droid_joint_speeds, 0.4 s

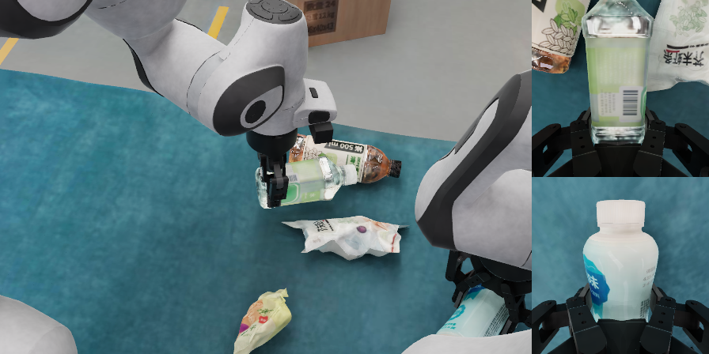R joints -15 -5 7 -170 3 157 -25, 283 -288 65, -14 2 -99, -50 -87 5, 59. L joints -8 17 -16 -137 11 153 -9, 453 36 70, 0 1 -100, -94 -35 0, 50. Camera -179 -65 829, 65 11 -76, 17 -99 0

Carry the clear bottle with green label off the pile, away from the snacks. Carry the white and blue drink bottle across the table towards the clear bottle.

[0.45, -0.34, 0.32, 0.19, 0.33, -0.51, 0.49, 0.77, 0.23, -0.42, -0.01, -0.20, -0.27, -0.19, 0.44, 0.88]
